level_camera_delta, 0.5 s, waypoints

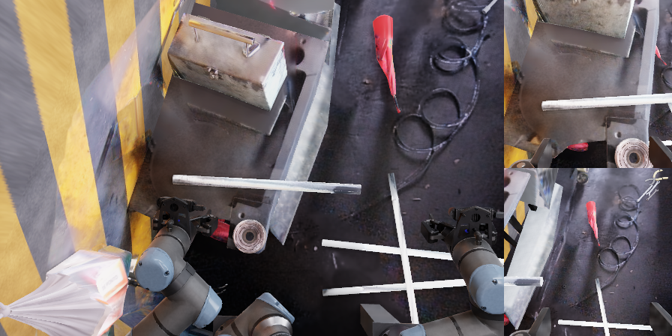R 310 1228 74, 0 88 48, 100 1 -2, 88. L -308 1241 96, 2 89 45, 99 3 -12, 87. Camera 2526, -12 98 16, 99 13 0

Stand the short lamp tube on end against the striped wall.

L545652590478580522500
